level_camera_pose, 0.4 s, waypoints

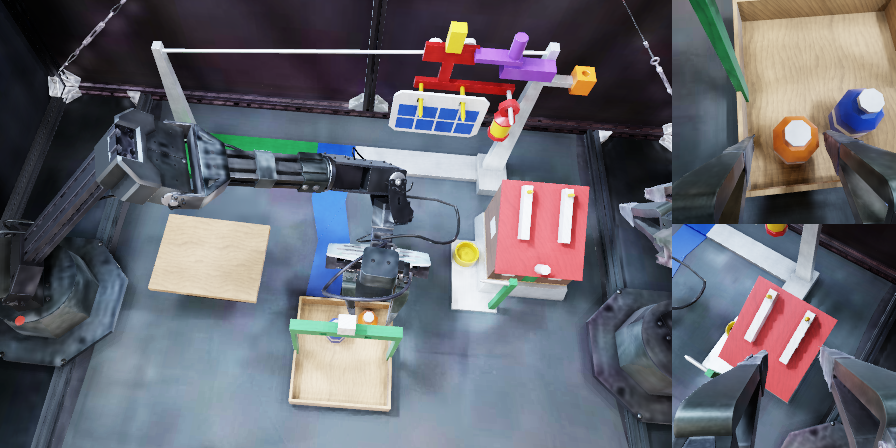R 372 547 305, -36 68 64, 87 0 49, 33. L 71 798 238, -7 70 -71, -99 0 10, 45. Camera 838, 2 90 44, 100 -2 0
R593637326464568564587500549033 L518700309493570429401500510045

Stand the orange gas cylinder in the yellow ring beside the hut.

R593637326464568564587500548035 L517701309492570429401499510045
